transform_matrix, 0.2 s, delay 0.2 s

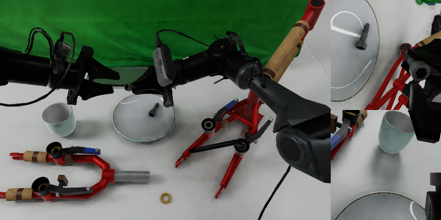R 468 94 129, -3 89 -45, 92 20 34, 11. L 444 151 167, 32 -84 -45, 15 -42 89, 36. Camera 33 40 536, 67 -3 -75, 0 -100 3
right matrix: -0.393 0.919 -0.026 0.468 0.401 0.196 0.895 0.094 0.828 0.342 -0.445 0.129; gripper: 0.011
left matrix: 0.936 0.149 0.318 0.444 0.351 -0.424 -0.835 0.151 0.011 0.894 -0.449 0.167; gripper: 0.036

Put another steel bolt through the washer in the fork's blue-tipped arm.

right gripper: 0.000
left matrix: 0.929 0.178 0.324 0.447 0.370 -0.410 -0.834 0.152 -0.015 0.894 -0.447 0.159
